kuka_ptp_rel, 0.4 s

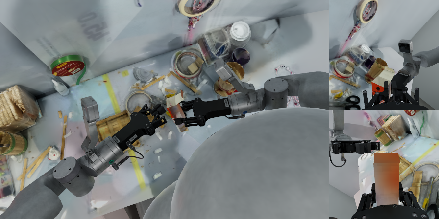R joints 48 67 -104 -111 79 -16 29, 262 -26 148, 19 97 -18, 79 -26 -55, 38. L joints -37 72 90 -122 -87 -16 -22, 279 29 220, 37 -93 -9, -68 -33 66, 7. Camera 118 71 905, 22 -8 -97, -33 -94 0

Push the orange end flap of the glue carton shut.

R: PTP_REL {A1 2.02, A2 1.02, A3 0.90, A4 -7.79, A5 9.26, A6 9.82, A7 -18.82}
R: GRIP(0.0)
L: PTP_REL {A1 -4.78, A2 -1.87, A3 -2.62, A4 -2.98, A5 -12.90, A6 13.31, A7 15.48}
L: GRIP(0.0)
